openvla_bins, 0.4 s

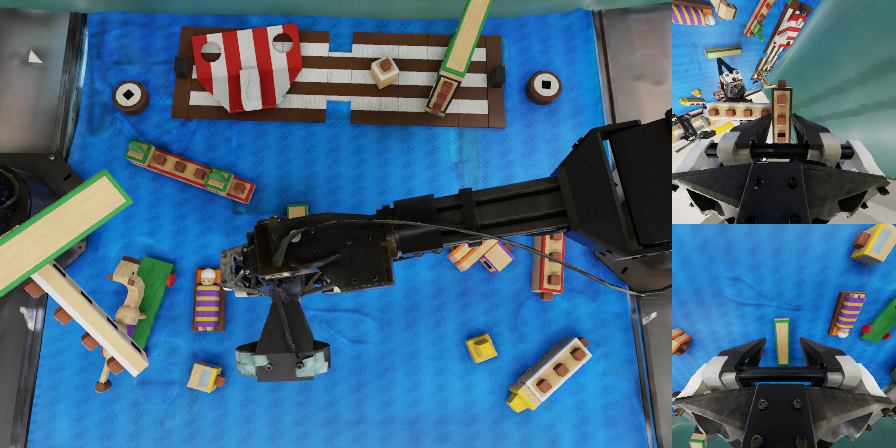R -53 65 609, -1 21 98, -100 4 -2, 59. L -279 43 360, 57 -63 53, -51 -78 -37, 31. Camera 678, 0 -20 -98

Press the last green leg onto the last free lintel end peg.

128 129 132 128 128 128 244 128 128 128 128 128 128 0
